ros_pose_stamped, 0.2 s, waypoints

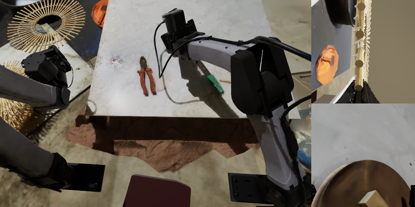R 602 -43 190, 85 -8 -52, 19 -88 44, 93. L 440 442 258, 89 44 -12, 11 5 99, 6. Camera 59 16 703, 36 5 -93, 6 -100 -3
right_pose: {position: {x: 0.6023, y: -0.0431, z: 0.1901}, orientation: {x: 0.851, y: 0.196, z: 0.464, w: 0.151}}
right_gripper: {position: 0.0934}
left_pose: {position: {x: 0.4405, y: 0.4422, z: 0.2578}, orientation: {x: 0.393, y: 0.637, z: 0.564, w: 0.349}}
left_gripper: {position: 0.0064}

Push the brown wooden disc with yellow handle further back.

right_pose: {position: {x: 0.5979, y: -0.0763, z: 0.1887}, orientation: {x: 0.859, y: 0.211, z: 0.436, w: 0.166}}
right_gripper: {position: 0.0940}
left_pose: {position: {x: 0.4404, y: 0.4422, z: 0.2579}, orientation: {x: 0.393, y: 0.637, z: 0.564, w: 0.349}}
left_gripper: {position: 0.0000}
